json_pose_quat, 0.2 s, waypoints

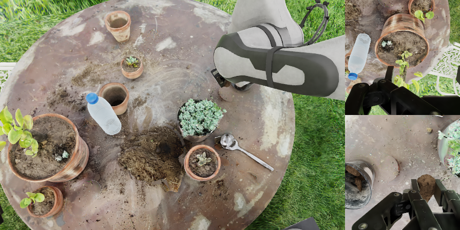R 556 -273 189, 1 2 -100, -13 99 1, 29. L 344 366 389, 48 -1 -88, -2 100 -2, 89. Camera 220 34 841, 39 -14 -91, -34 -94 0
{"right": {"position": [0.556, -0.273, 0.189], "rotation": [0.004, -0.065, 0.998, 0.008], "gripper": 0.029}, "left": {"position": [0.344, 0.366, 0.389], "rotation": [0.247, -0.012, 0.969, -0.006], "gripper": 0.089}}

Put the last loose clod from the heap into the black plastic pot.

{"right": {"position": [0.576, -0.306, 0.188], "rotation": [-0.003, -0.084, 0.996, 0.043], "gripper": 0.000}}
